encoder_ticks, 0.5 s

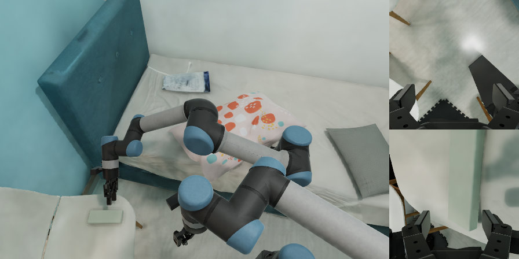R joints -178 -21 54 -109 -41 -17, 771 100 499, -19 74 -64, 13 -63 -77, 58. L joints -204 -117 117 -88 -90 19, 321 255 866, -3 1 -100, -68 -74 1, 85. Camera 275 479 1679, 14 -59 -80, -97 -23 0
26,1807,2662,812,1576,1856,58,-269,716,3381,1043,1026,2260,85

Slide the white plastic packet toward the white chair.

8,1774,2661,865,1571,1830,85,-269,716,3381,1043,1026,2260,85
